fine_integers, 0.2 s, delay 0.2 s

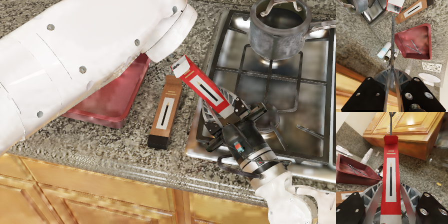R 556 -31 143, 82 53 20, 36 -76 53, 38. L 569 129 368, 74 28 -61, -62 64 -45, 6. Camera -13 -19 839, 60 9 -79, 6 -100 -7
55591,-3108,14261,16613,10754,24338,3751,56857,12945,36814,-10437,19763,-1352,626

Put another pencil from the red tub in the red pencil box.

55585,-3104,14255,16649,10766,24323,2376,56373,11672,37094,-10124,19756,-1311,0
